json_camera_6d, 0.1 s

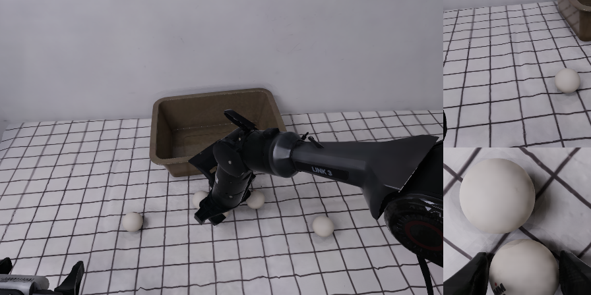R 1 131 614, -11 59 80, 72 -51 48, 45. L -258 175 423, 2 -39 92, 100 5 0, 100. Camera 551, -4 -69 -73
{"right": {"position": [0.001, 0.131, 0.614], "rotation": [-0.690, -0.626, 0.364, 0.715, -0.512, 0.475], "gripper": 0.045}, "left": {"position": [-0.258, 0.175, 0.423], "rotation": [0.042, -0.920, -0.389, 0.999, 0.048, -0.004], "gripper": 0.100}}

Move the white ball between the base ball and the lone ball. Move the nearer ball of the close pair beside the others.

{"right": {"position": [-0.001, 0.128, 0.614], "rotation": [-0.688, -0.627, 0.367, 0.717, -0.507, 0.478], "gripper": 0.054}, "left": {"position": [-0.258, 0.175, 0.423], "rotation": [0.042, -0.920, -0.389, 0.999, 0.047, -0.004], "gripper": 0.100}}
